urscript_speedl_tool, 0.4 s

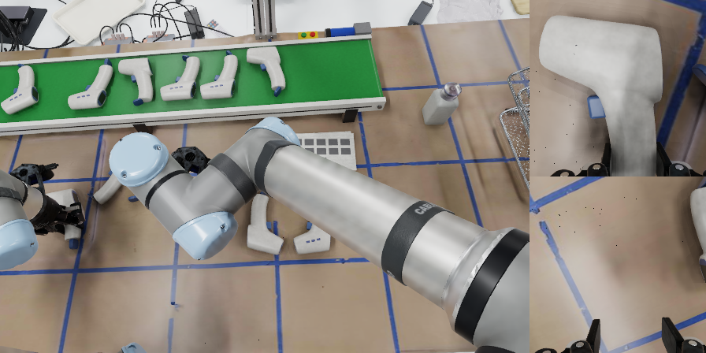R -193 710 207, 0 100 -1, 93 0 -36, 57. L -523 799 225, 0 100 0, 94 0 33, 38. Camera 815, -5 91 40, 100 5 0

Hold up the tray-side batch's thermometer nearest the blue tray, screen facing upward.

speedl(in_tool([0.000, 0.000, 0.000, 0.00, 0.00, 0.00]), a=5) # right
rq_move(91) # right
speedl(in_tool([-0.001, 0.000, -0.009, -0.01, 0.01, 0.01]), a=5) # left
rq_move(93) # left
